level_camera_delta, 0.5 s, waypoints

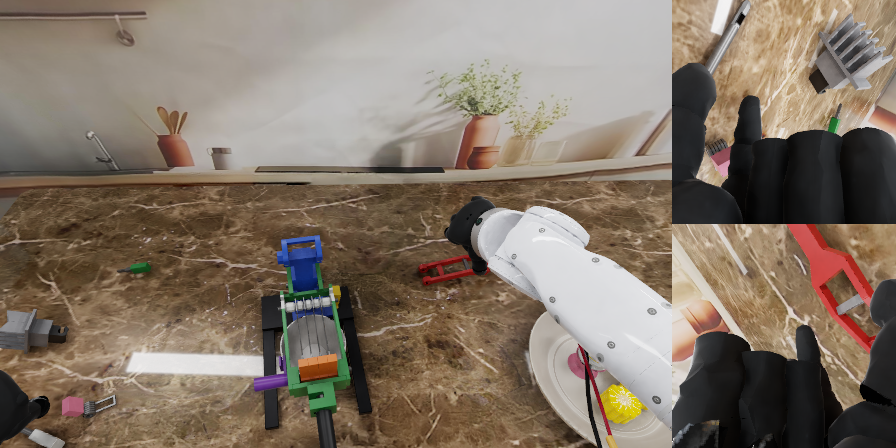R 263 545 445, 16 99 1, 8 0 -100, 50, tips -9 -115 205, 6 -178 198, -25 -133 94, -8 -135 88, 8 -125 80. L -447 578 167, -17 98 6, 33 0 94, 26, tips -8 132 199, 1 162 190, -23 131 94, -13 128 84, 4 124 76. Camera 625, 0 73 69, 100 0 0

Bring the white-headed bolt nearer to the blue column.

R512504511502498489503t500500500i500500500l500500500 L501500500500500500499t500500500i500499500
